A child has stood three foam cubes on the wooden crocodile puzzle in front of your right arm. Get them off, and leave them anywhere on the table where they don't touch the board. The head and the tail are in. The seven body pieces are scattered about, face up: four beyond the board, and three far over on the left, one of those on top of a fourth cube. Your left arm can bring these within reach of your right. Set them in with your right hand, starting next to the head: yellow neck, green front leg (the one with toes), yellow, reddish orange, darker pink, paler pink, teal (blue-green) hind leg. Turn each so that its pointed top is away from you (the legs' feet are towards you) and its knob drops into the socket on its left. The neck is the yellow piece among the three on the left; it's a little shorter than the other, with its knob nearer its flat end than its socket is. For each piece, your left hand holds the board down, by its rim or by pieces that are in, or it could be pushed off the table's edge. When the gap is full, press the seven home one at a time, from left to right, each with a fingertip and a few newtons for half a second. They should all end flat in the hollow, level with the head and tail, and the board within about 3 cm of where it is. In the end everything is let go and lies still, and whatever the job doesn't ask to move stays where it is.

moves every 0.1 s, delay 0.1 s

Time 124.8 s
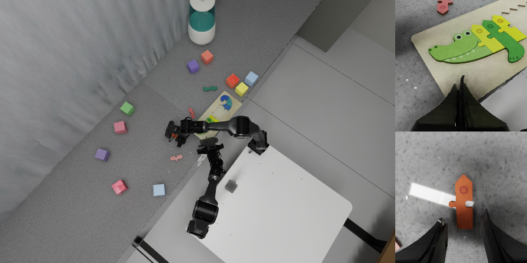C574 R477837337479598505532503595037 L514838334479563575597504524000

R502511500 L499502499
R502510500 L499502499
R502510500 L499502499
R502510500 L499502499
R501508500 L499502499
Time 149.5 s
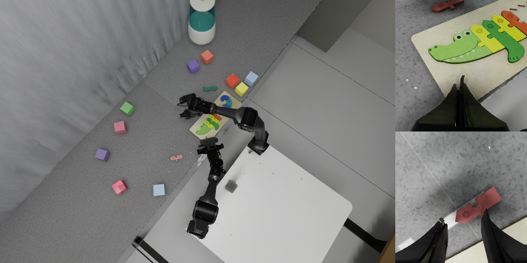C574 R493833370488598518587501550037 L514838334479563575597504524000

R499499501511429485500 L499502499
R499498501511429485500 L499502499
R499498501511429485500 L499502499
R499498501511429485500 L499502499
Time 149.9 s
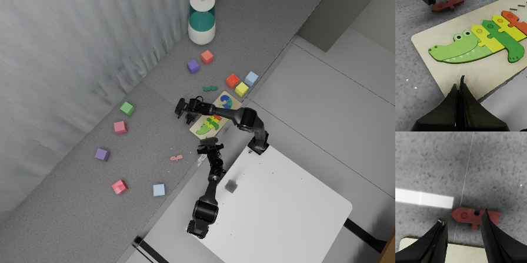C574 R493834370489598518534486593037 L514838334479563575597504524000

R500499501511430485500 L499502499
R501499501511430485500 L499502499
R501500500511429485500 L499502499
R500498500511429486500 L499502499
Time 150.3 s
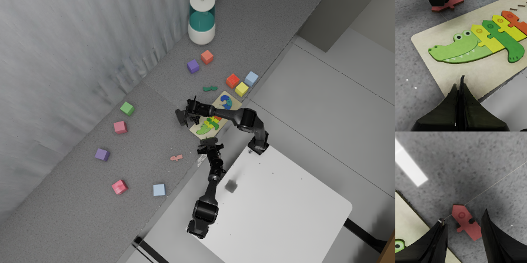C574 R494835370492598519447480582037 L514838334479563575597504524000

R502495504502454496505 L499502499
R505493509494480504505 L499502499
R508492513486500510500 L499502499
R508493513483507511500 L499502499
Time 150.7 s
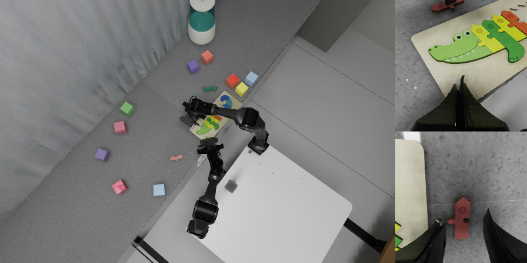C574 R496834372488598513420483558042 L514838334479563575597504524000

R507494510483507512500 L499502499
R505495507484506511500 L499502499
R503495504486506510500 L499502499
R500495501490504508500 L499502499
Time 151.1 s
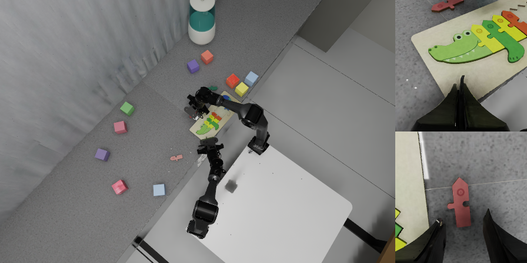C574 R500833377480598499426486566042 L514838334479563575597504524000

R499495500491504508500 L499502499
R500494500491504508500 L499502499
R500494501490505509500
R500494501489506509500 L499502499
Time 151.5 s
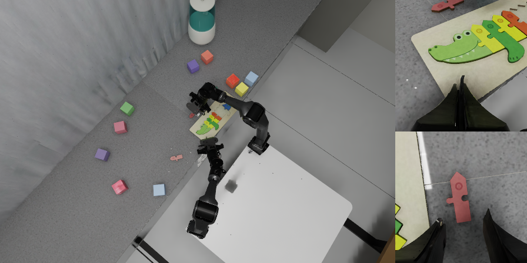C574 R501833379476597493429487569042 L514838334479563575597504524000

R499494499491505508500 L499502499
R497495497493503507500 L499502499
R495495495495502505500 L499502499
R494495495496502505500 L499502499
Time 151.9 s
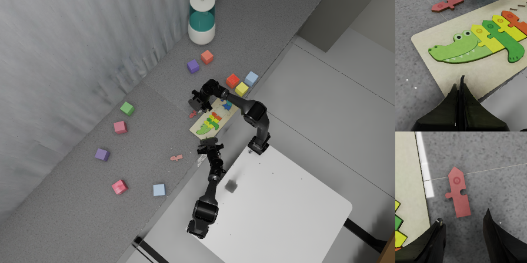C574 R502833380472596489431488572042 L514838334479563575597504524000

R494495495496502504500 L499502499
R494495495496502504500 L499502499
R495495496497501504500 L499502499
R497496497498501503500 L499502499
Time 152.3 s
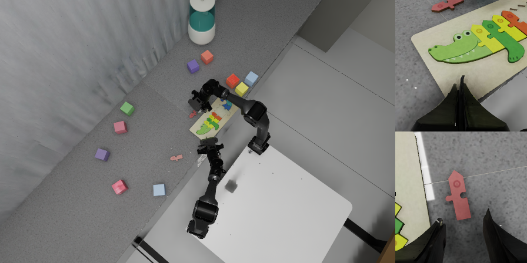C574 R501832379470594487433488573042 L514838334479563575597504524000

R498498498 L499502499
L499502499
L499502499
L499502499
